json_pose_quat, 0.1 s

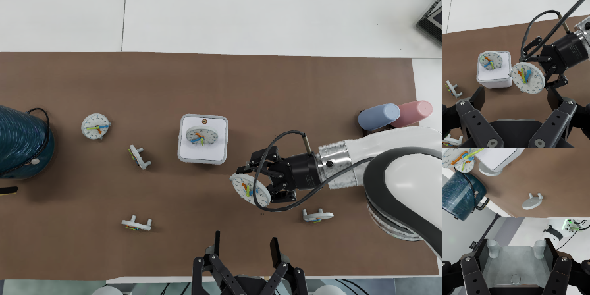R 454 -58 263, -18 85 -49, -73 -45 -51, 69. L 373 -36 419, 67 -5 -74, -13 -99 -6, 86. Camera 467 7 765, 14 -1 -99, 0 -100 1
{"right": {"position": [0.454, -0.058, 0.263], "rotation": [0.423, -0.806, 0.309, 0.275], "gripper": 0.069}, "left": {"position": [0.373, -0.036, 0.419], "rotation": [0.003, -0.930, 0.072, -0.360], "gripper": 0.086}}

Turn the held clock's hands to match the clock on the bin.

{"right": {"position": [0.478, -0.052, 0.299], "rotation": [0.511, -0.752, 0.236, 0.344], "gripper": 0.048}, "left": {"position": [0.390, -0.105, 0.419], "rotation": [0.003, -0.932, 0.067, -0.357]}}
